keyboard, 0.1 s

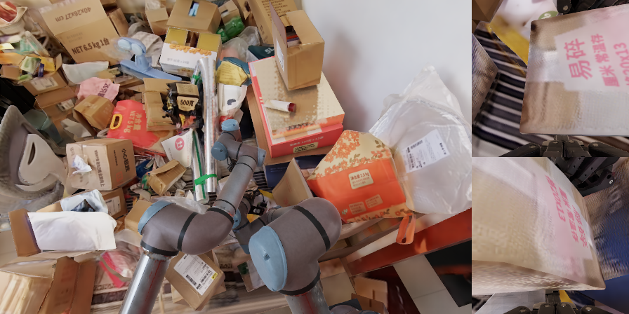R 69 1026 482, 35 69 64, 72 -63 29, 0. L 10 1027 594, 16 95 -26, -88 2 -48, 0. Camera 1095, -2 82 57, 100 2 0

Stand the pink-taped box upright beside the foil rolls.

R> x1 L> x1
